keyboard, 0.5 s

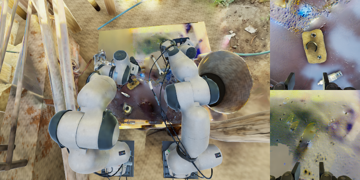R 274 1023 708, -6 79 61, 99 0 11, 35. L -109 979 443, 2 100 7, 50 5 -87, 49. Camera 1150, -5 94 34, 100 6 0

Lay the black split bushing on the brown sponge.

L> x1
